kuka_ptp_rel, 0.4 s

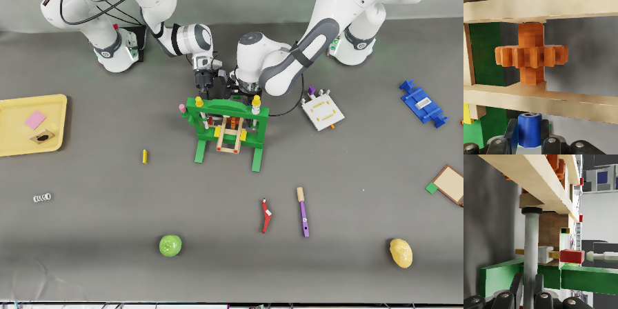R joints 51 35 25 -137 -107 97 77, 320 -104 61, 96 4 -29, 29 -4 96, 12. L joints -15 26 -39 -127 60 143 -2, 360 80 71, 32 2 -95, -94 14 -32, 22. Camera 827 39 1061, -32 -4 -95, 0 100 -4

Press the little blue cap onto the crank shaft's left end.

R: GRIP(0.0)
L: PTP_REL {A1 0.04, A2 -0.62, A3 0.40, A4 -0.73, A5 0.29, A6 0.22, A7 -0.20}
L: GRIP(0.0)
